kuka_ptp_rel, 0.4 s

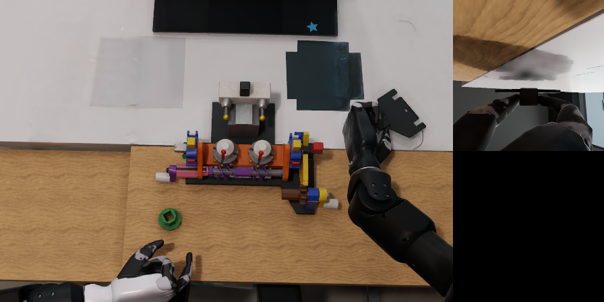R joints -55 -32 75 24 -95 11 31, 597 -251 34, 55 -64 -54, 76 65 -1, 19, tips 10 94 162, 10 138 176, -5 100 117, -19 108 113, -38 117 111. L joints -29 56 -75 -26 129 9 4, 319 101 73, 91 -26 -31, -31 -94 -11, 42, tips 10 98 159, 11 163 162, 26 112 111, 34 109 111, 57 108 108. Camera 119 -9 1117, 35 3 -94, 10 -100 0

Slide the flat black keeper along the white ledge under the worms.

R: PTP_REL {A1 -0.13, A2 -0.14, A3 -0.07, A4 -0.17, A5 0.05, A6 -0.10, A7 0.00}
R: GRIP(0.1)
L: GRIP(47.1)
